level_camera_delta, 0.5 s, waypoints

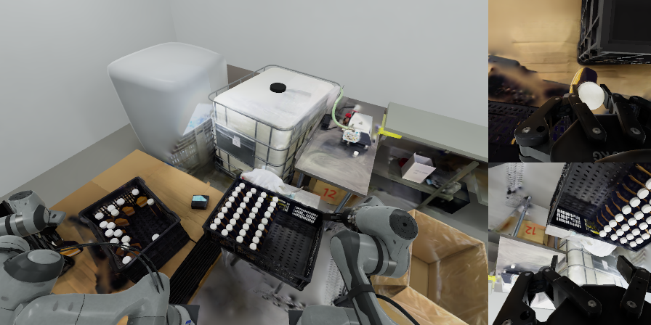R 395 730 378, 0 87 50, -100 -2 5, 87. L -907 1015 370, -11 98 -18, -85 0 53, 37. Camera 1228, 2 73 68, 100 -3 0

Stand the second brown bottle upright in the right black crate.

L525332508500500499463
